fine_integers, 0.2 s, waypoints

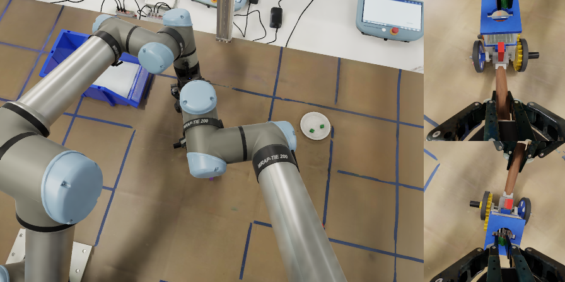R 498 -42 158, -1 0 -100, 58 -81 0, 15. L 642 22 99, -38 -20 -90, -42 91 -3, 23. Camera 256 -122 972, 30 7 -95, 22 -98 0
49811,-4168,15796,29917,9572,-185,1504,64181,2238,9875,5797,-26467,1660,2270

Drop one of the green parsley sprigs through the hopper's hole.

49836,-4160,15797,29916,9581,-190,344,64178,2243,9877,5801,-26470,1667,0
